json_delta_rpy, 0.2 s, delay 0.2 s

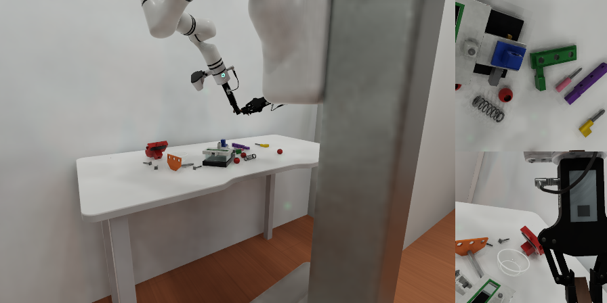R 329 -74 202, 59 69 -43, 81 -45 38, 13. L 345 -48 204, 8 -56 -82, 81 -45 38, 19. Camera -428 576 273, 78 -58 -24, -60 -80 0

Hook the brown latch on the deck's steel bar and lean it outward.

{"right": {"position": {"x": -0.2, "y": -0.1, "z": -0.4}, "grip": 0.01}, "left": {"grip": 0.02}}
